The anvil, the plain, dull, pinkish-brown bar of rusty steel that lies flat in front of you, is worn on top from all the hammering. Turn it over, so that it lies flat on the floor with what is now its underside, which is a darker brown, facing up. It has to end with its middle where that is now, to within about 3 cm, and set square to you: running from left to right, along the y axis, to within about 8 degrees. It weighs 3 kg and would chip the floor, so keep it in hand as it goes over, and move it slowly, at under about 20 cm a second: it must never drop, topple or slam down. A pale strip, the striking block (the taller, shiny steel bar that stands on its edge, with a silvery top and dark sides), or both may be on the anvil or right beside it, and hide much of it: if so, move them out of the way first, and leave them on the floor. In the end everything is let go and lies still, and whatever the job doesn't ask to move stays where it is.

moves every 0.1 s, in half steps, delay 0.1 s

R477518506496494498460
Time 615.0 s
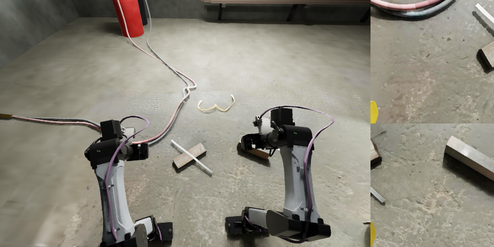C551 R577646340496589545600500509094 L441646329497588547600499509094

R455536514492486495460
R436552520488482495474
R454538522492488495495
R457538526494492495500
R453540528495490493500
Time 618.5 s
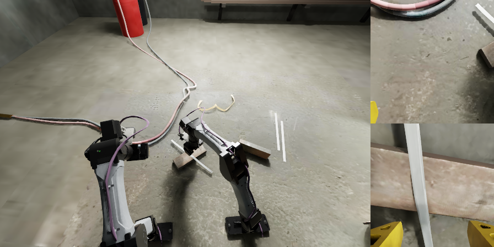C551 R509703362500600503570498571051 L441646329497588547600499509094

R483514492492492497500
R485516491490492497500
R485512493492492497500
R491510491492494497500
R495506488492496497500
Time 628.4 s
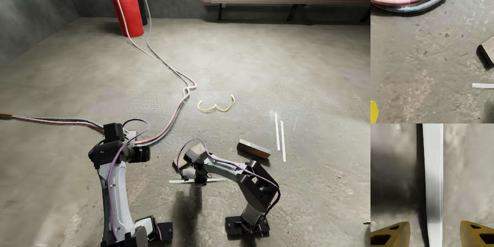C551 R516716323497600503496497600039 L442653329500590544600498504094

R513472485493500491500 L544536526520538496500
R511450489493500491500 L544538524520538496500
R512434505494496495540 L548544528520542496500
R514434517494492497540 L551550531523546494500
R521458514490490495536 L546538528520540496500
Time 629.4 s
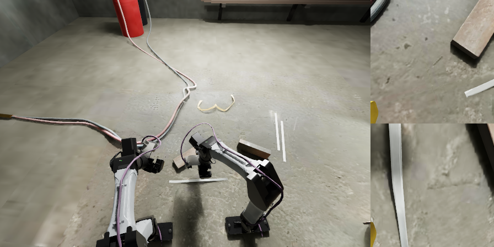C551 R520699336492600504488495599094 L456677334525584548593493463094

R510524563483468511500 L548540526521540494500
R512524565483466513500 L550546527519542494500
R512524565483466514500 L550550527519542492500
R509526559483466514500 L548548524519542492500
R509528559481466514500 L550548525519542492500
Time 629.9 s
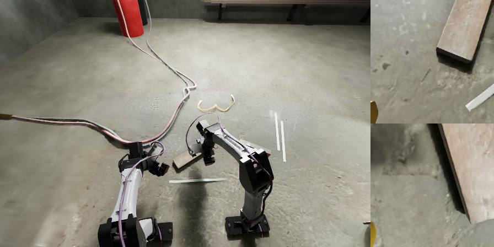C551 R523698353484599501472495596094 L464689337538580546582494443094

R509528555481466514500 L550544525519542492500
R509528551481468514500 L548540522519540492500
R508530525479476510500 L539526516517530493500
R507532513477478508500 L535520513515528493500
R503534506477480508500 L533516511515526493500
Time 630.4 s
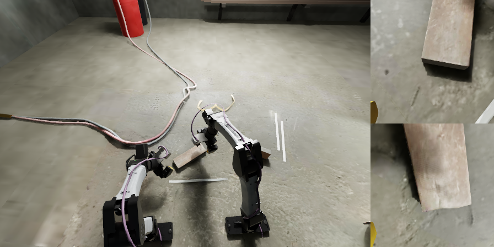C551 R525698369476597497457492590094 L470699340548577542569496428094

R505534510479484508500 L531520509511524491500
R508536505479488506500 L530520503509522493500
R508536499478490504500 L528514501507518493500
R504536496478492504500 L526510500507516493500
R503536494478492504500 L524510498505516492500
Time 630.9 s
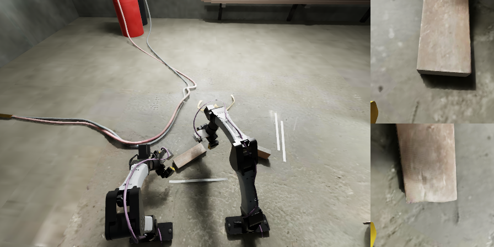C551 R526697375473596494450491586094 L473704342553574541562499422094

R505538492478494504500 L522510498503516492500
R505538494480494504500 L522512496503516492500
R505538492480496502500 L522508496503514492500
R503538488480496502500 L520502496503510492500
R502540482480498502500 L519500494503508492500
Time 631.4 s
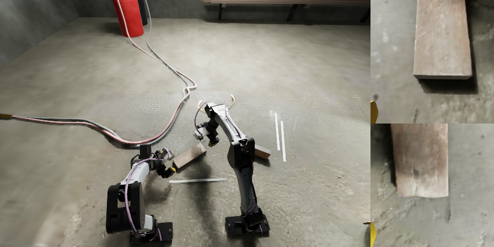C551 R526697378472596492446491584094 L474706343556573539558500418094

R502540480480500502500 L517500493501508494500
R502540480480502500500 L515500491499508494500
R502540482480502500500 L515498491499508494500
R501538484482502500500 L515498491499506494500
R501524490488502501500 L513498493499506494500
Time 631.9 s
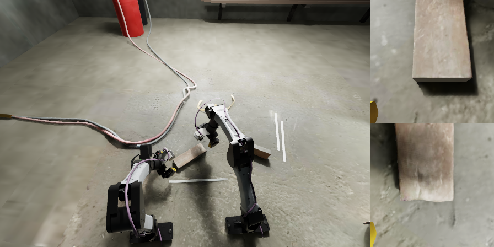C551 R527700377471595487445495584094 L475706343557572539557501417094

R500506496 L509500493498504496500
R500494498 L505500494
R498494500 L502502496
R500494500
R500496500
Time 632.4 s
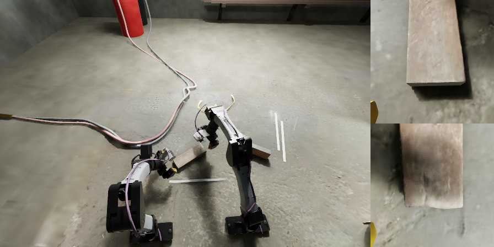C551 R527703376471594483446498584094 L476706343559571538555499416094

R500496502
R500496502
R500496502
R500496502
R500496502
R500496502
R500496502
R500496500
R500496500
R500496502
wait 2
R500496500
R487514493500498498500 L523508516
R473532484498498498500 L547518530
R472540481 L553520539
R464542481498498496500 L546516550504492502500
R461540486 L537508560508488503500
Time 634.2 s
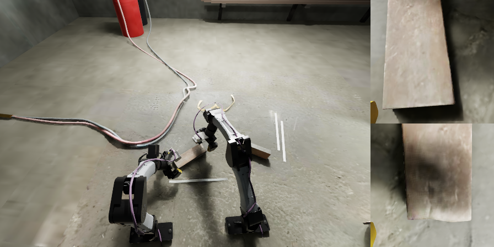C551 R524707373472594480445501584094 L485710343561572532551495414094

R474526494 L523498554510490501500
R486522499 L508494549512490501500
R495520506 L494494542514490501500
R499526506 L493506535512492503500
R500534502 L491518529510494503500
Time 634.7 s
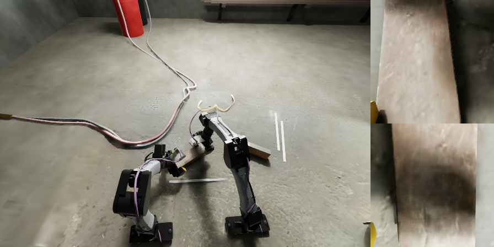C551 R520712371472594480445501583094 L489714347561572534553495415094

R500538502 L492526521506494503500
R500536502 L492526517506494503500
R500532504 L492520517506494503500
R500528502 L492512517508496503500
R500528502 L492510517508496501500
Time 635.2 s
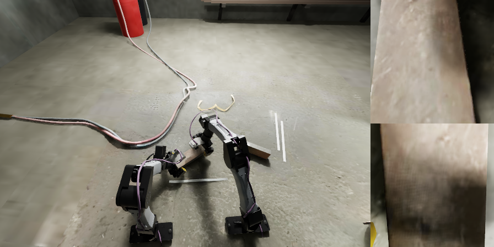C551 R520717371472594481445500584094 L489719348560572534554496416094

R502530500 L493512515508496503500
R502532498 L493514515506496503500
R502534496 L493514515506496503500
R502530496 L493512511
R502526496 L491512505
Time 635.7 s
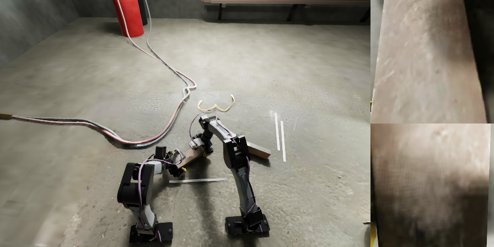C551 R520719372471594482445499584094 L489721350561570537553498415094

R502522496 L492510501
R503522494494500495500 L492510501
R503522494494500495500 L492510501498496504500
R505522494494500495500 L490510501498496504500
R503522494494500495500 L492510499498496504500
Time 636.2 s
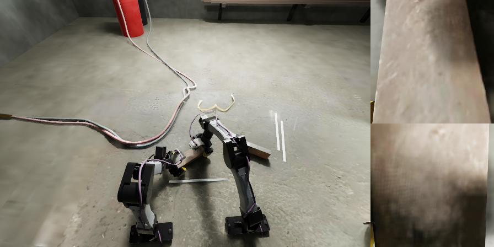C551 R520720372471594483445498584094 L489721350561570538553499415094

R503522494494500495500 L492510499498496502500
R503516494 L492510497
R502508498 L492510497
R502508496 L496510496
R502508496 L496508496
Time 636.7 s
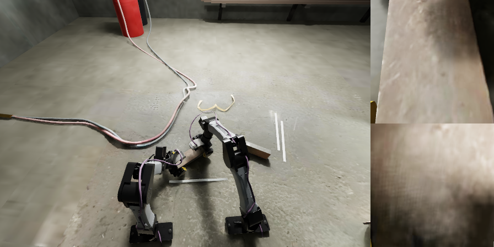C551 R520721372472594481445500584094 L489721351560570539554500416094

R502508496 L497510494
R502508496 L497510494
R502508498 L497510494
R502508498 L497510494
R502508498 L497510494
R502508498500500500460 L497510494496498504460
R500508496500500500460 L497508494496498504460
R503508494498500500460 L497508494496500504460
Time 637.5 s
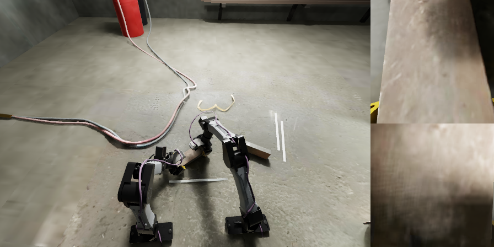C551 R520721372472594482445500584073 L489721351560570539554500416073

R500508498498500500460 L495508491494500501460
R500508498500500500460 L495508491494500501460
R500508498500500500460 L497508492496500502460
R500508498 L499508494
R500508498 L499506494
R500508498 L499506494
R500508498 L499506494
R500508498 L499506494
R500508498 L499506494
R500508498 L499506494
R500508498 L499506494
R500478498 L500474498
R502450500 L500440500498500498490
R500424500 L500408500
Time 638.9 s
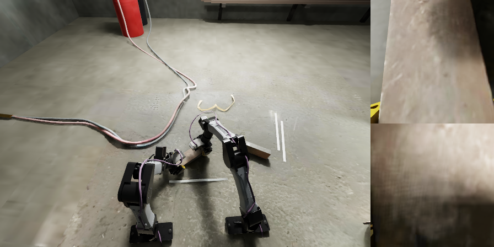C551 R521721372473594481445501583070 L489721351560570539555500416070

R500398500 L500378500
R496388504504502504490 L495364506504504496490
R493376513507506511490 L494354518515510493490
R499380528515508513490 L501360536527512490490
R485380533516514522490 L486358549533516493490
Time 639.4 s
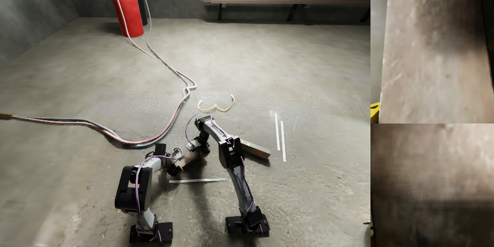C551 R517720366478592469443513581070 L485718344552581525558488420070

R492382539520514522490 L493362556539516489490
R498382544524512520490 L501366556541516488490
R486384541520516524490 L489366559539518491490
R492386539520514524490 L495370558539516489490
R473382538517518530490 L476362562537520495490
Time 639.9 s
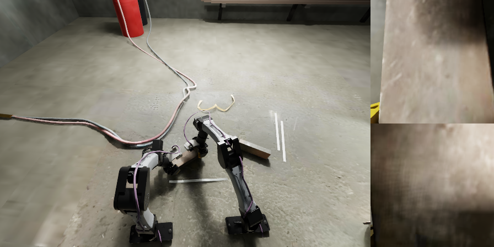C551 R513718365473590467445514582070 L481714344549585520556487418070

R461382537515522535490 L464362563534524499490
R468386539515520533490 L472368562535522495490
R457384536515522537490 L466366561532524499490
R449382532510522543490 L459364559530524501490
R459386530511520539490 L471370556532520497490
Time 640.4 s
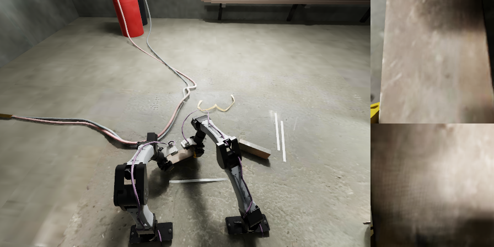C551 R506715364463587466452514587070 L473709347544589512549487414070

R445382527510520545490 L465366553530522501490
R436378520507522551490 L457362550528522505490
R448380521508520547490 L470368547528520501490
R436370520509520551490 L466362547530522503490
R454362524516516546490 L484364543535516495490
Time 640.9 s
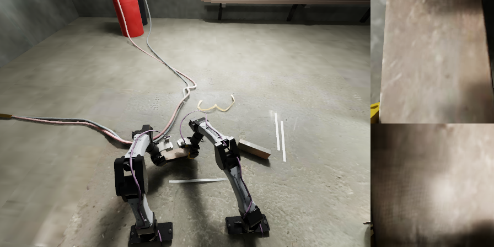C551 R497716363450579465460515590070 L463705350535594501541486410070

R467360527518514542490 L496368542537512491490
R483356533521510534490 L511374539541508486490
R489354533523508532490 L517374540542506482490
R491354535523508532490 L518374540542506482490
R491354535523508532490 L518374540542506482490
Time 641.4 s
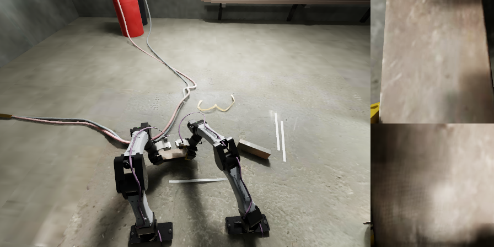C551 R493717362446576465463515592070 L459704351530595497538486409070

R491358533521506530490 L519378538540506482490
R466362525516512542490 L499374538533512491490
R436364514511518553490 L478368538528518503490
R441370513512516549490 L481376534526516500490
R425376509509518553490 L471386532521518508490
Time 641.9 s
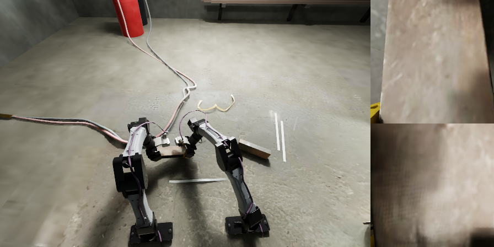C551 R490711363438572470468511594070 L457695354527596499532490406070

R411384504507518555490 L465392527519518514490
R398388495505520559490 L457390526518520522490
R388386496509520557490 L456384522528520529490
R407384504514512547490 L472390518530512519490
R407384506514514545490 L474384518538512524490
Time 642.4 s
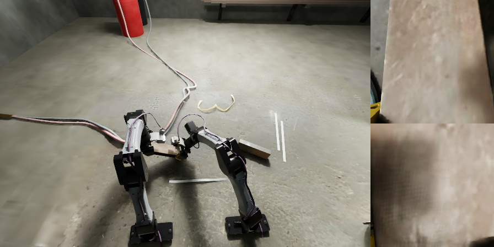C551 R479709361423560478481510598070 L448688357513599493519491402070

R403388501512516541490 L480380520540514526490
R398390495511520539490 L480372522543518530490
R410404500511520535490 L496380522539516532490
R423422507509518531490 L516392524537514531490
R447448511509514529490 L540416526532510529490
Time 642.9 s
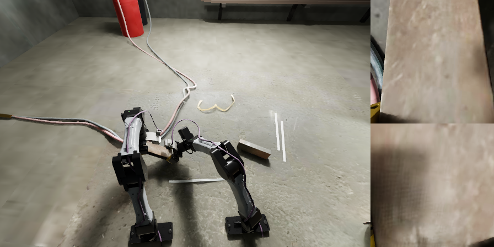C551 R467711358417553486488507599070 L439685357495600493512493401070

R460464517512508527490 L556430527528506523490
R464462519512506527490 L554436525529504515490
R469472515512504525490 L554448521524502506490
R473480512510502523490 L555458513520500502490
R477486506508500519490 L558462507516500499490
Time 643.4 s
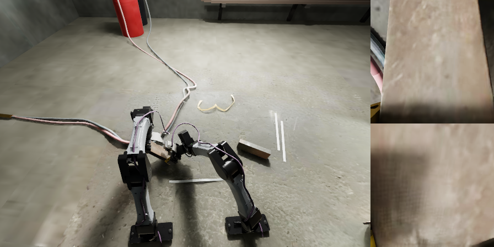C551 R465715359414550491493506600070 L442685359479598493507495400070

R479488506510500519490 L556464505516498499490
R478490504511500517490 L556466505516498497490
R478496504509500515490 L554472505514498495490
R480502502509498513490 L552478503515498493490
R482508504509500511490 L552484503513498491490
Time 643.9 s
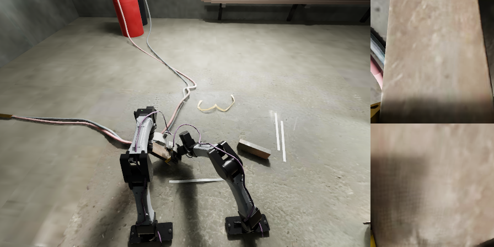C551 R466715359412547491493506600070 L443684359476597493507495400070

R482514502509500511490 L554490503513498491490
R482518500509500509490 L554494503511500491490
R484522503509500509490 L554496503511500491490
R484522503509502507490 L554496505511500491490
R484522503507502507490 L554496505509500491490
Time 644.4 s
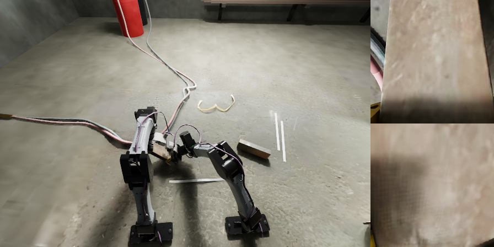C551 R466715358411544490492505600070 L444684358475597493509496400070

R486522503508502505490 L554496507509502491490
R486522505508504503490 L552496507509502489490
R486522505508504503490 L554496507509502489490
R486522505508504503490 L554498507509502489490
R486522505508504503490 L552496507509502491490
R486522505508504503490 L552496507509502489490
R494518497508504503490 L546488506511502493490
R505512490508504501490 L540480504512502495490
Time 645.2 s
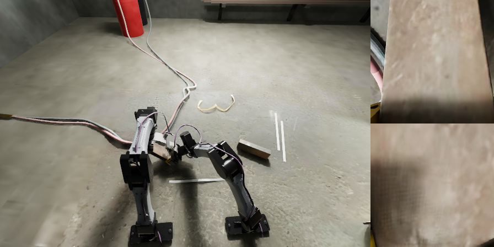C551 R466715358410543490491505600070 L444684358475597493509496400070

R505512486508504501526 L536474503514500497490
R506512482508502499526 L532468501514500497490
R529494489506500497523 L540468502515498493490
R546460504512500501500 L548466502515498489490
R559436515514500503500 L554462503517498487490
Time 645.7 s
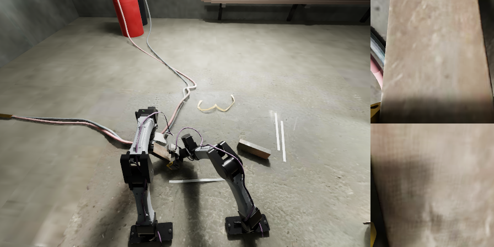C551 R469719356411544491494508599094 L444684358474596494508496400070

R567428510514498503500 L572458504520500482490
R569434496512496503500 L590454508522502476490
R564448482508494499500 L602450509525502470490
R567460470506494497500 L617448513525504464490
R569462466507496493500 L633446516528504458490
